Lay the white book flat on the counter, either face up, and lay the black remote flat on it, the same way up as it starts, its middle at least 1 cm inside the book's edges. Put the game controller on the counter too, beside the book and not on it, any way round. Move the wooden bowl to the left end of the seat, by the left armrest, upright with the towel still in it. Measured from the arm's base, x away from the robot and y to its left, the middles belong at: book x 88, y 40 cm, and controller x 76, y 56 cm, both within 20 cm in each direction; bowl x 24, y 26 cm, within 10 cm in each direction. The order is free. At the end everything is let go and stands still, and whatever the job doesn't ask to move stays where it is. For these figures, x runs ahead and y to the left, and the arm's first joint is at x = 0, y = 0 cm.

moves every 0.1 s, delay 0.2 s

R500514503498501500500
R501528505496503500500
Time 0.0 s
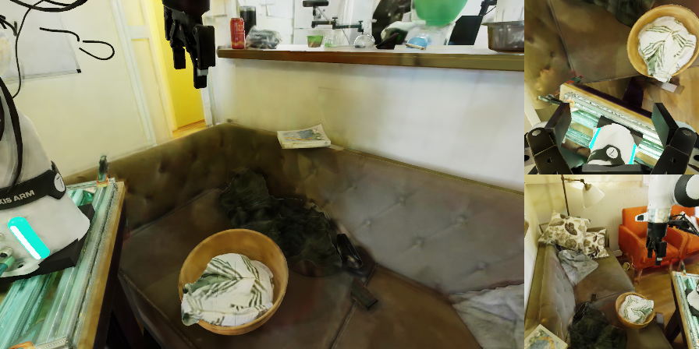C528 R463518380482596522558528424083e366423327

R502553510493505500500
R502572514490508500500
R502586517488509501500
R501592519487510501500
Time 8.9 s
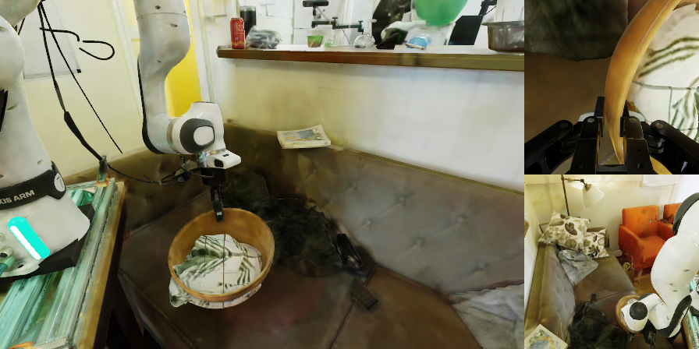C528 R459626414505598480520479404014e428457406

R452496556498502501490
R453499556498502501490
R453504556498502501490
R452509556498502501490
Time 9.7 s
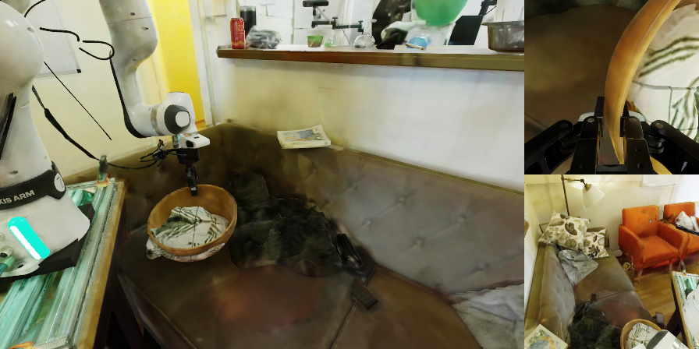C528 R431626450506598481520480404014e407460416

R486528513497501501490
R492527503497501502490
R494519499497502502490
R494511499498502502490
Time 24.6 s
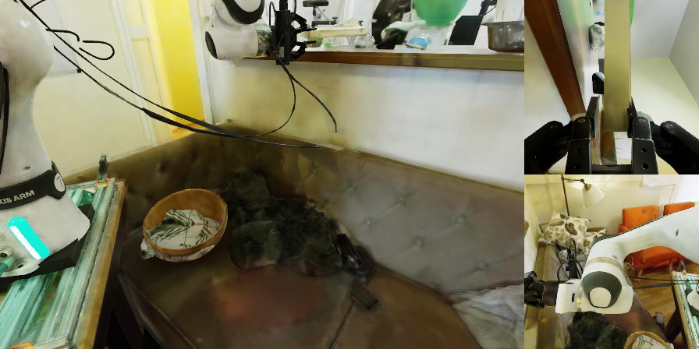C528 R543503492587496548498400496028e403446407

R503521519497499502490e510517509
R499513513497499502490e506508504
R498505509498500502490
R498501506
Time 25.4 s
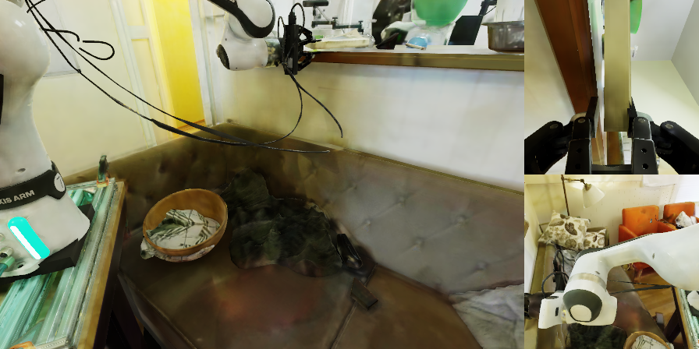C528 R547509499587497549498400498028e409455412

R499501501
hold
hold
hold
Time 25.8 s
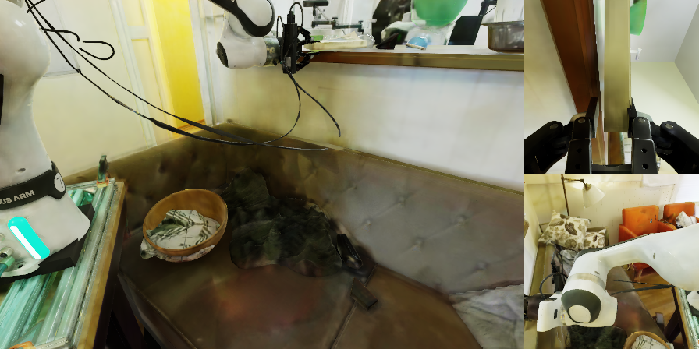C528 R546510500587499549499400500028e409455412

R500500499501500500525
R500500499501500500525
R500500500501500500525
R499501499500500500518
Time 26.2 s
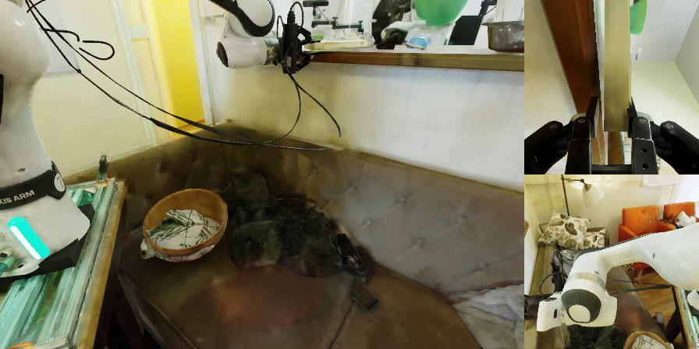C528 R546510500587499549499400500035e409455412

R499503499500500500509
R498503499
R498503499
R498503499
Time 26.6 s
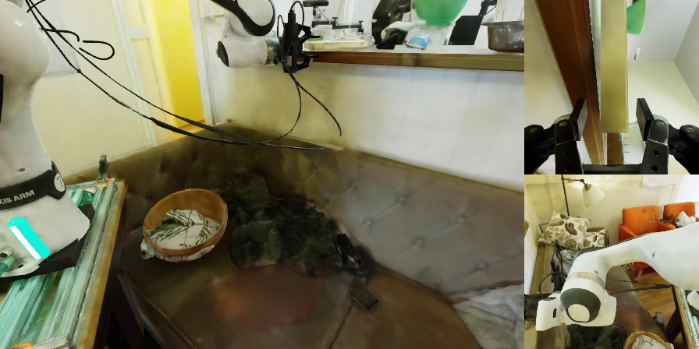C528 R546509500587499549499400500053e409455412

R499503498
R499502498
hold
hold
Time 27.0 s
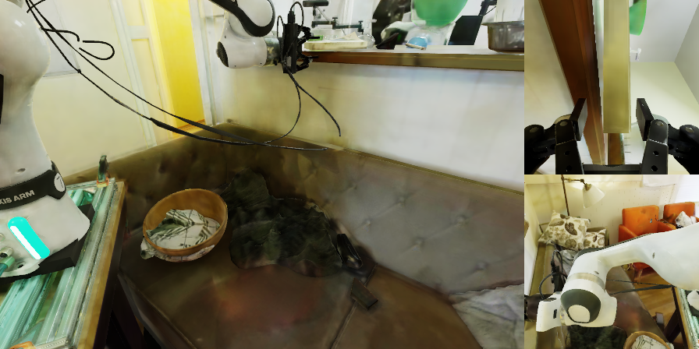C528 R546510500587499549499400500053e409455412

hold
R486499493500500500506
R473499486500500500506
R452503470502501502513
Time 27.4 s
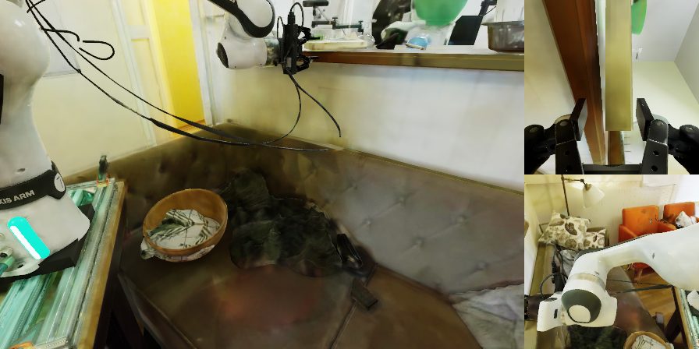C528 R546510499587499549499400500053e408455412

R436505456505503503509
R446519444514509509509e470456469
R463532437522515514500e484467474
R486542436528519517500
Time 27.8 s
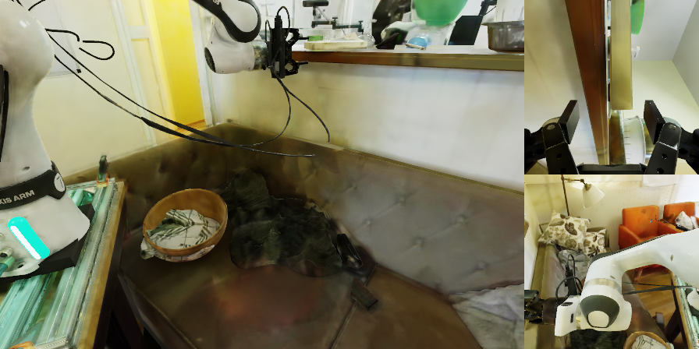C528 R532513492588498547500400496068e401449409

R503545440531521518500
R512545447532521517500
R516545452533521517500
R519547454533522517500
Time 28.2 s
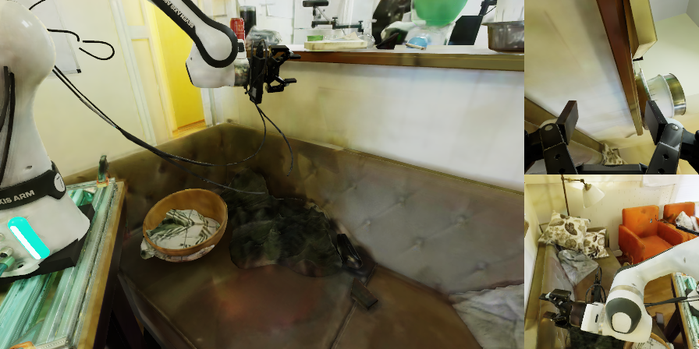C528 R528526476595503531512405472070e398444406

R520550455533522516500e529510503
R521555454533523516500e531513504
R522559454532523516500
R523562454532524516500
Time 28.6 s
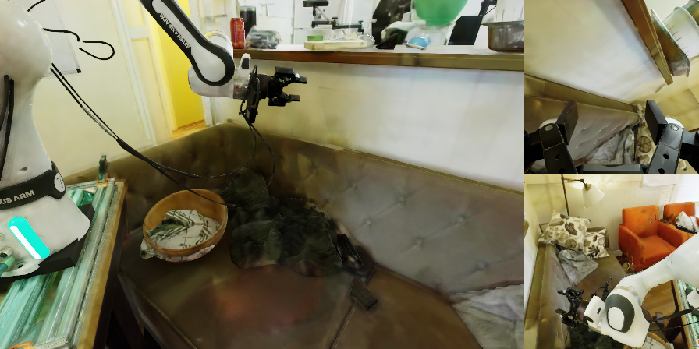C528 R532543459598516508517424437070e406446406

R524565456532524516500
R525569456531525516500
R526572455530525516500
R527576453530526516500
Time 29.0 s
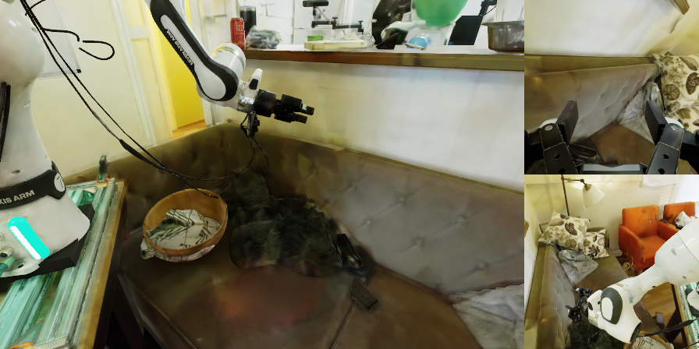C528 R536558445595531492510446416070e414449406

R528578452529526515500
R528581451528526515506
R529582451527526514506e561543487
R529584451525525514505e562548483
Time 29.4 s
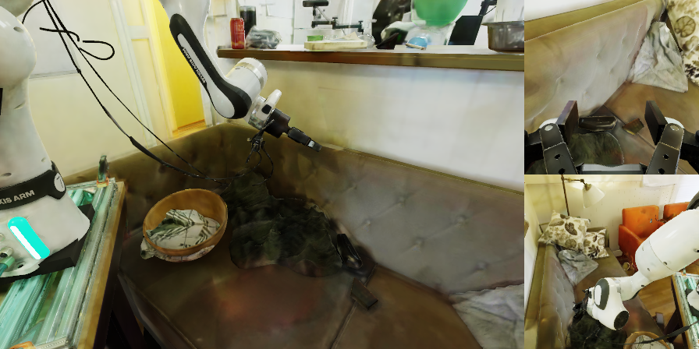C528 R541579429583551478493471405071e426456406

R530584451524524513500
R531585451523522512500
R531586452521520510500
R531587452519518509500
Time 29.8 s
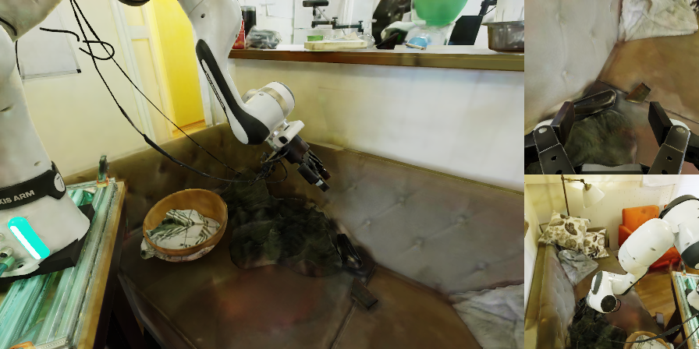C528 R547601411567569472470490405077e443466400

R531588453518516508500
R531588454516514507500
R532588454514512506500
R531581459512509505500
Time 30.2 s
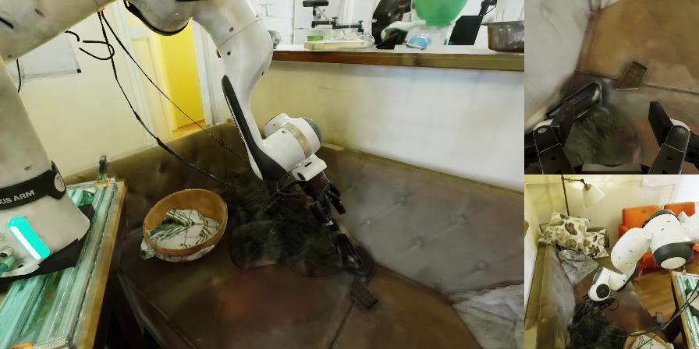C528 R553624395553580472452502412077e458481390

R529575464511507504500
R525561474509505503500
R521549482508503502500
R515533492505501500500
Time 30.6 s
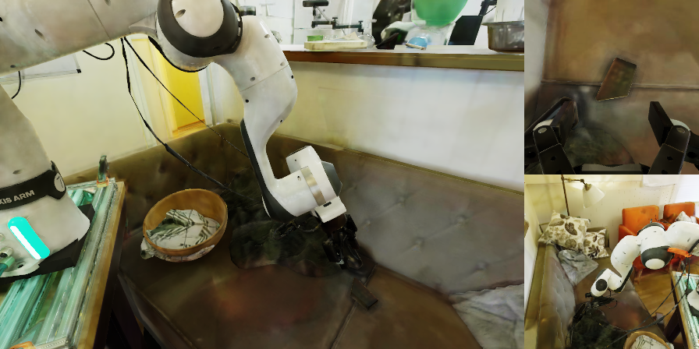C528 R560646379543587475440507420077e469499374

R511522498503500499500
R507515502
R504512503
R502511501
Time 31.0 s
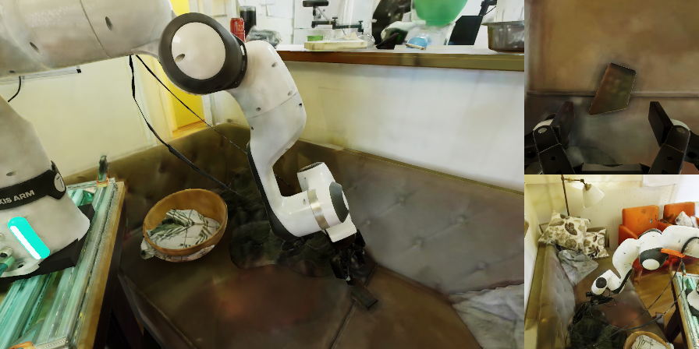C528 R563651376542588478439509422077e471507367

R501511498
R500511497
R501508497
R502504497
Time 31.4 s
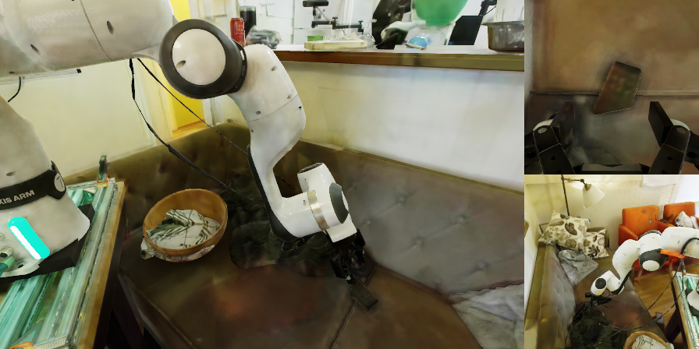C528 R564653378542588479439510422077e471509367

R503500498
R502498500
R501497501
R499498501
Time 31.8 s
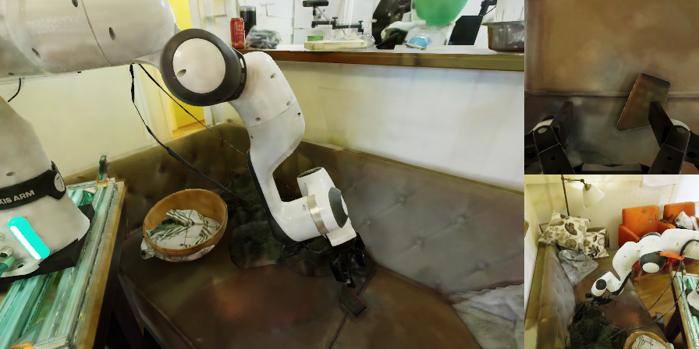C528 R564655377543588478439510421077e470512367

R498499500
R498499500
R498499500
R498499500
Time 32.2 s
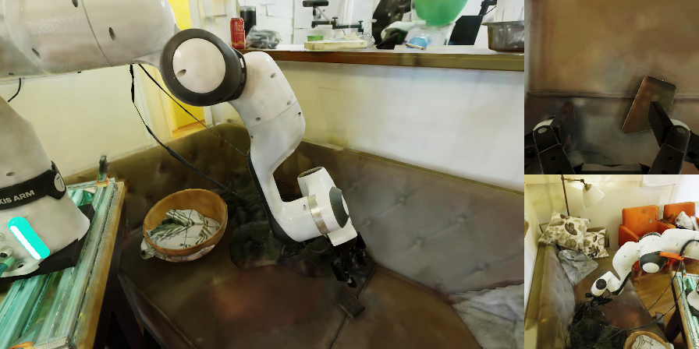C528 R565654377543588479440511421077e470512367

R498499500
R498499500
R494503493497506501500
R490507487495512501500
R484513479491519501500
R480517475488525500500
R480524478489525500500
R484529483490522499500
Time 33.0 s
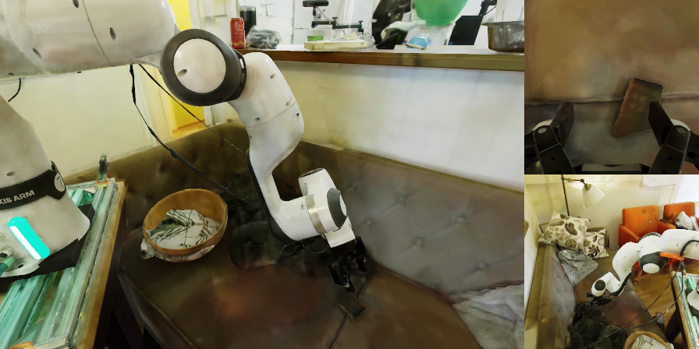C528 R561657371538587468429505430077e470513368

R492531490494515498500
R499532494497510498500
R504524497498506497490
R506515499499504497490
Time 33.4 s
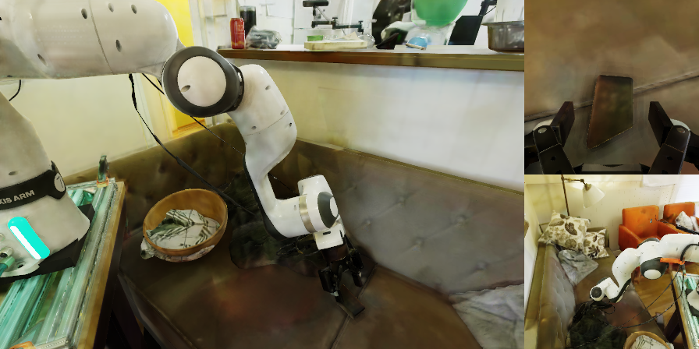C528 R556664367531584455419498441077e468519370

R507508500499504498493
R506503499500504498500
R505501499500504498500
R503502499500503499500
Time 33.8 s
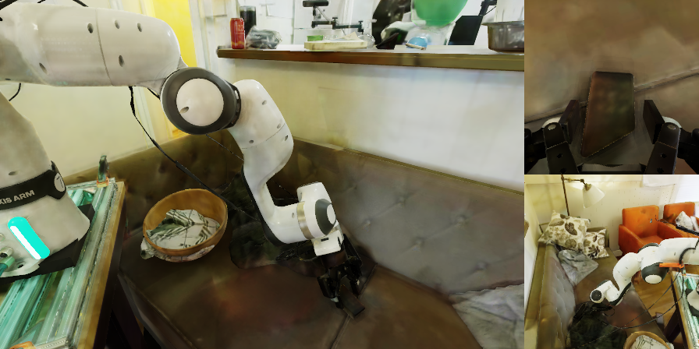C528 R556668367531583454418499442067e466524369

R502502499
R501503500
R500502500
hold
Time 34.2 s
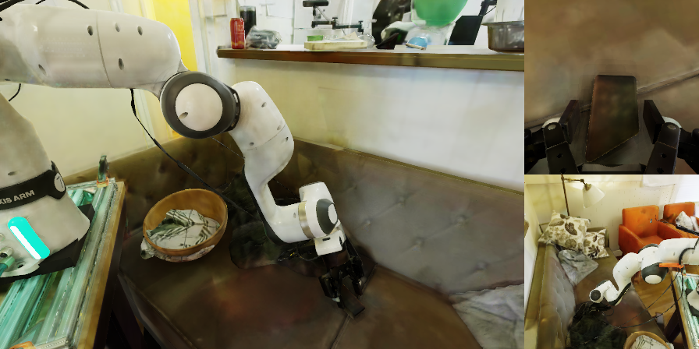C528 R557668366530583454417499444067e466525369

R500500500500500499460
R500499500500500499460
R500498500499499500460
R500498500499499500460
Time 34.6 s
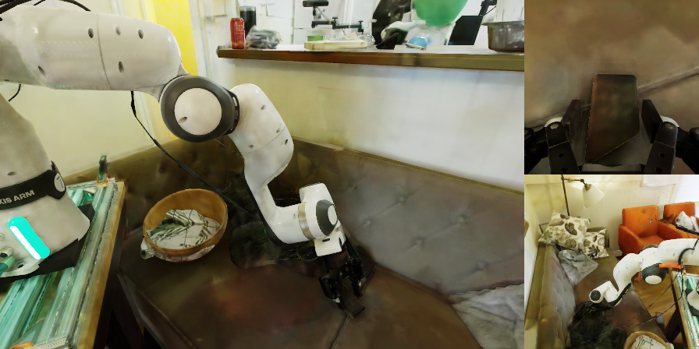C528 R557668366530583454416500445055e466527368

R500498500499499500460
R500499500499499500460
R500499500500500500460
hold
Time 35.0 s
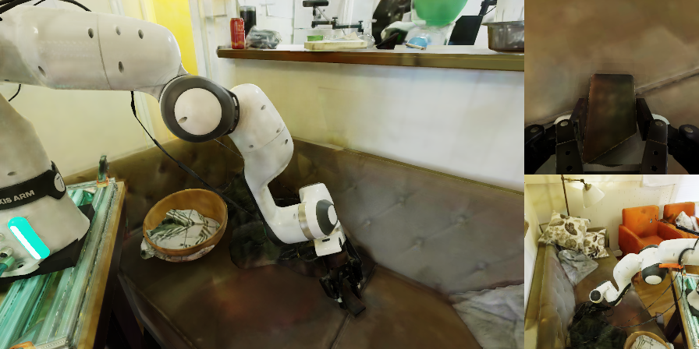C528 R557668366531583454417500445052e466526368

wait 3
R500485500
R500472501
R499463500
R498459500
R495468499
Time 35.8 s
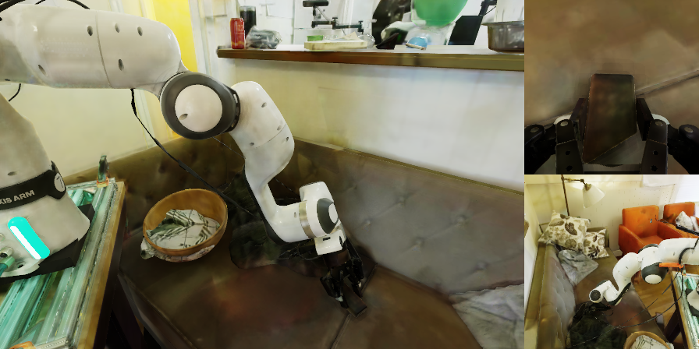C528 R558666366531583453417500445052e466524369

R493478498
R492488497
R492494497
R494496498
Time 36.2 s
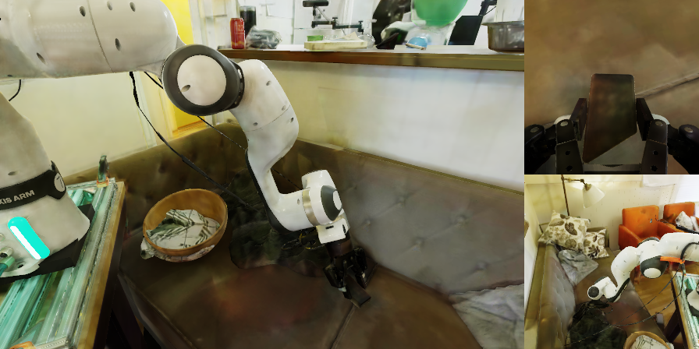C528 R559658367531583453416500445052e468516371

R496495498
R498495498
R499495499
R500496500
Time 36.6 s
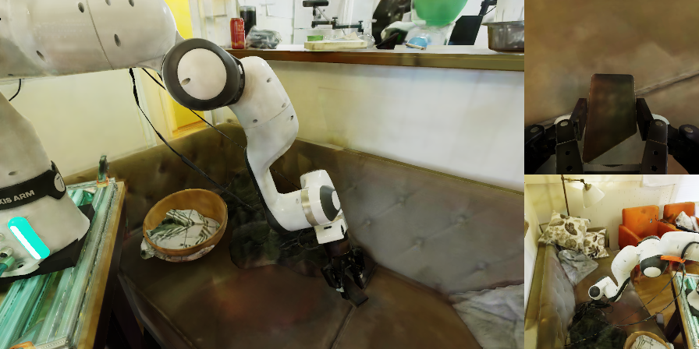C528 R557658367530583454416500445052e469514371

hold
hold
hold
R500502500
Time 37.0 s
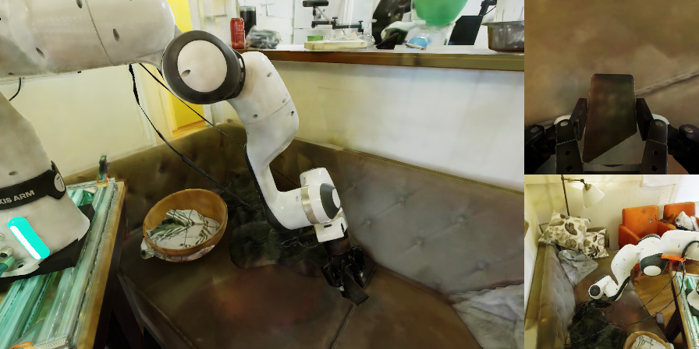C528 R557656366530583454417500445052e469512371

R501502500
R501502500
R501502500
R501502500
R501502500
R501502500
R500488504
R500474507
R497450516499498500490
R493429523499496501490
R487415533499491503490
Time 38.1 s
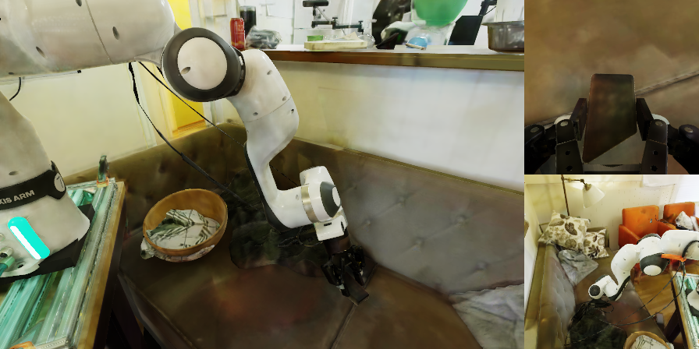C528 R558653368532583454417501444052e469507373

R481408538498488504490
R474408541498484506490
R470410543498481508490
R468413544498479509490e471413507
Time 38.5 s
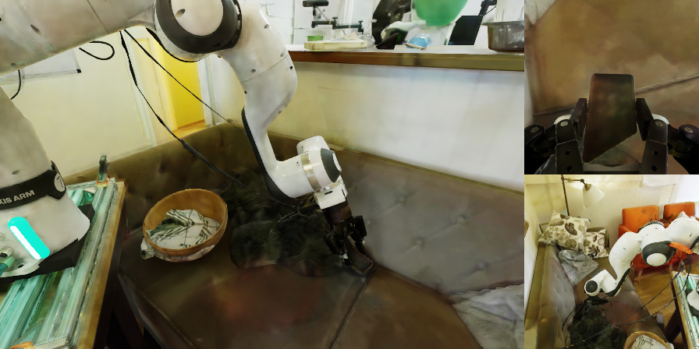C528 R560633378537582456422501437052e467491377

R469414544497478509490e468418501
R470415543497478509490
R471416544497478509490
R472415542497478509490
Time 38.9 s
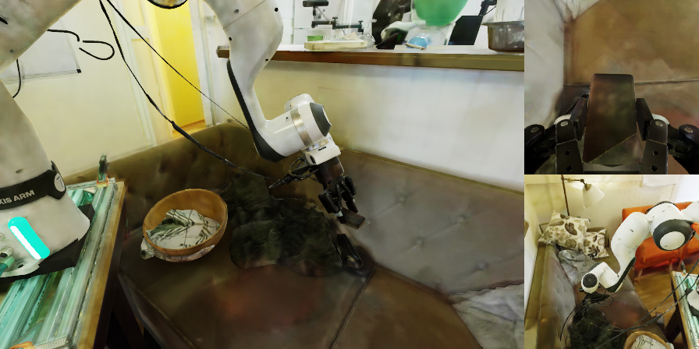C528 R555606395542583464439497421052e459467380

R474415541496478508490
R474415540496479508490
R475416540496479508490
R476417540496478508490
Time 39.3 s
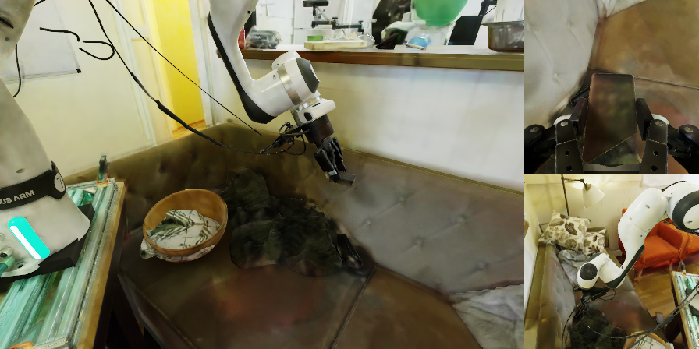C528 R550582411546585473458494410052e450450378

R477418540496478508490
R478419541496477507490
R480420542496477507490
R481422544497475506490
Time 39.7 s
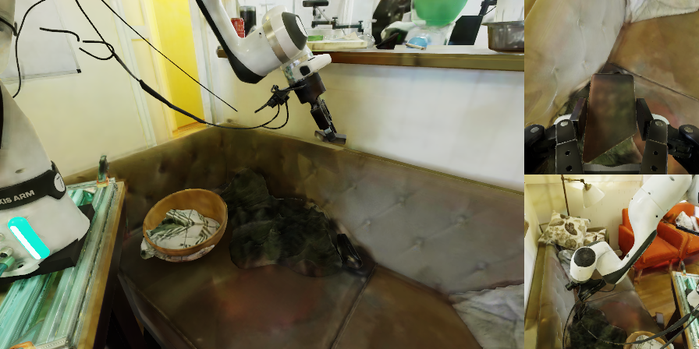C528 R546561424547586480476491403052e442440374

R484423546497475505490
R488424549498474504490
R491425552499473504490
R494427556501471503490
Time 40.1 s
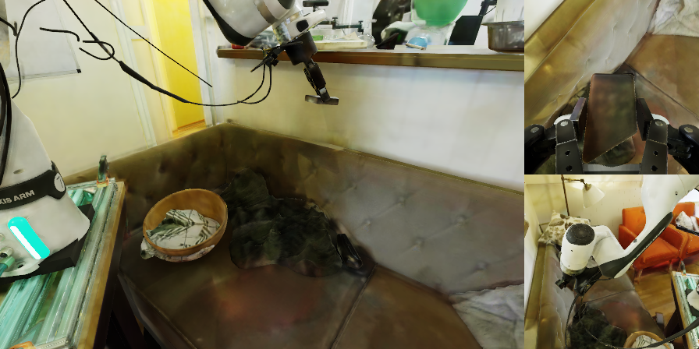C528 R542539440548587491500490401052e434432370

R496429559502470502490e492496501
R500433562504468501490e498500503
R502435567505467499490
R505439573507466498490
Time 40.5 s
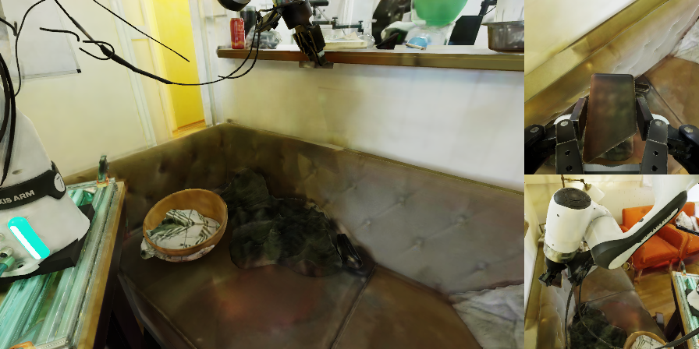C528 R540517457548587507527492404052e430429369

R509442578508465498490
R522459583508469499490
R536474586507474499490
R547497580505482501490
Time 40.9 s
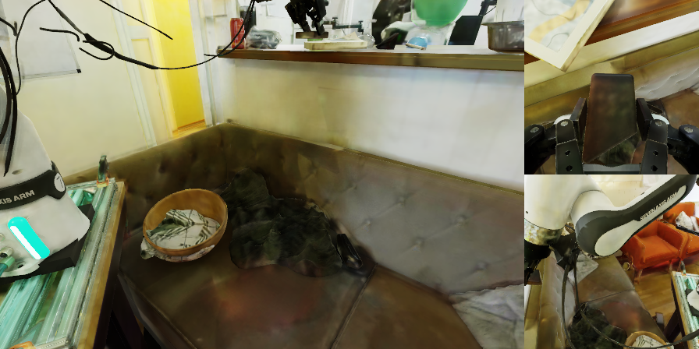C528 R539499477546585527555496417052e432431372

R551513573503489502490
R542516555503493502490
R540510543504496500490
R537502530503498498490
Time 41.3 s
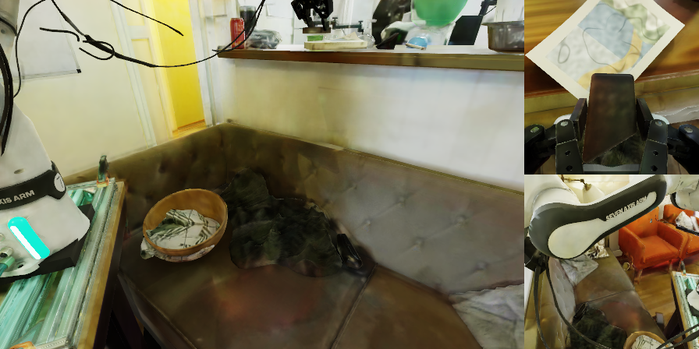C528 R546499497540585536568499427052e443445381

R527506518
R518511513
R512509508
R508504504
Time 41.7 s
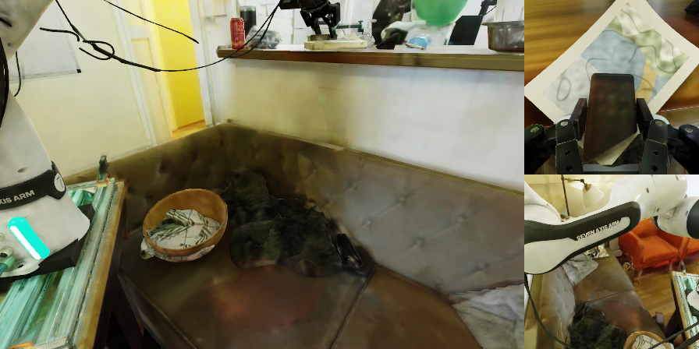C528 R554503506540583539569501427052e449461391

R507498501
R505498499
R504498499498497500490
R504498499498497500490
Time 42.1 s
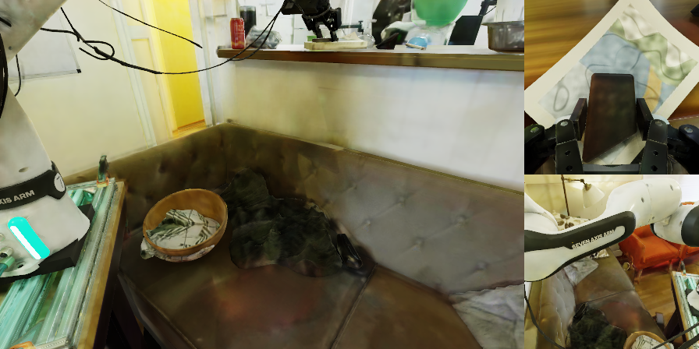C528 R555506508540583539569501427052e450466393

R504498499
R503498500
R502498500
R500498500
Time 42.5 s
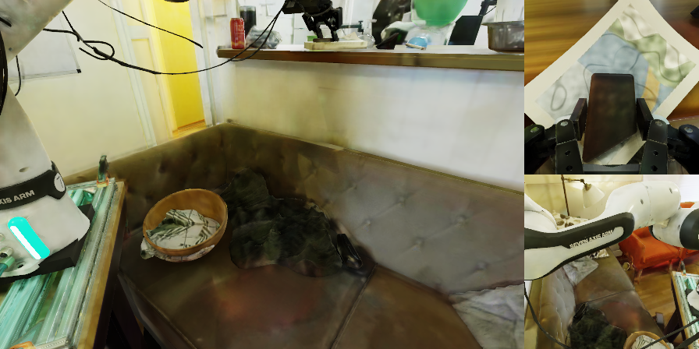C528 R556506507540583538570499429052e450467394

R499498501
R498498501
R498499501
hold
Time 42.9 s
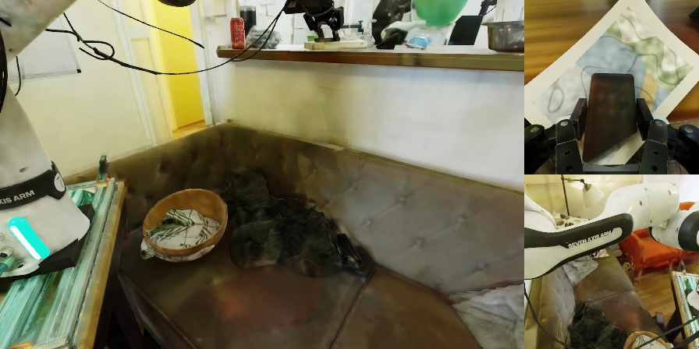C528 R557505507540583539571499429052e451469394

hold
hold
hold
R500500499500500500516
R500500499500500500516
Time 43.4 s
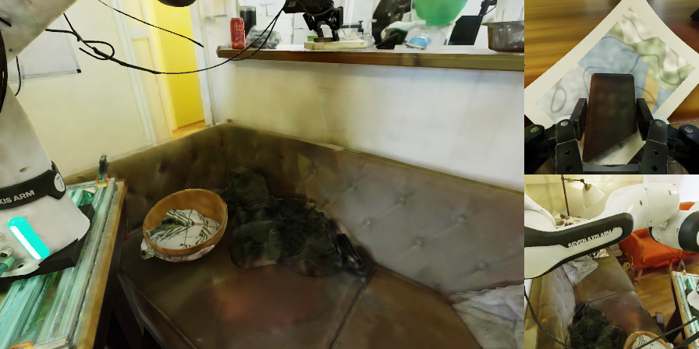C528 R556505507539583539571500429052e451469395

R500500499500500500515
R499500499500500500510
hold
hold
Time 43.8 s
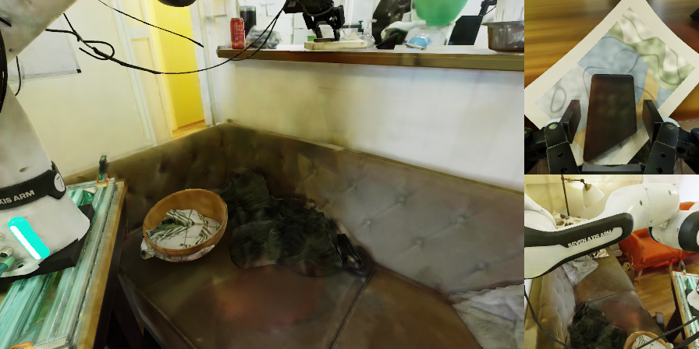C528 R556505507539583539571500429067e451469395

hold
hold
hold
hold
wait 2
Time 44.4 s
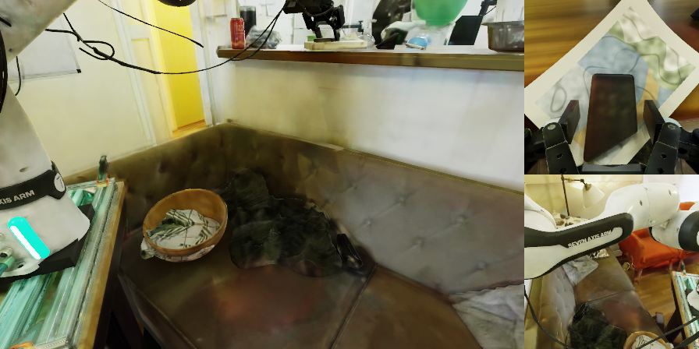C528 R556505507539583539571500429067e451468394

R495488492500501500506
R489478486500501500506
R478476473500501500507
R473482469
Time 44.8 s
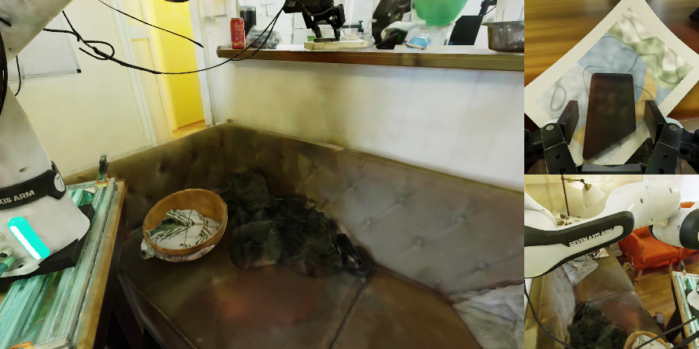C528 R556504507540583539571500430071e450465393

R459487454
R447501441499503503500
R438513429499505505500
R438549422497512511500
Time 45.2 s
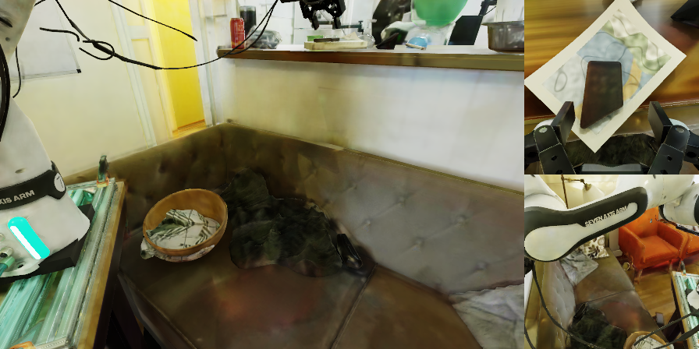C528 R553494498542580542570500429076e445448381

R437591421495518518500
R449622431497524523500
R469619443501529523500
R490595453504532519500
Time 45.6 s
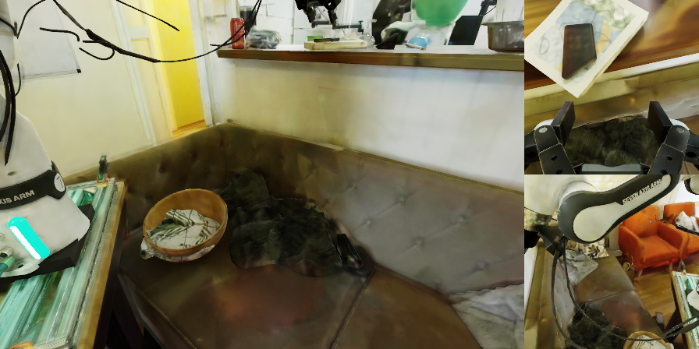C528 R541505475539585535558507419076e436433369

R503577462506534516500
R509571470508534514500
R512572476508534513500
R513576479509533511491e525526518
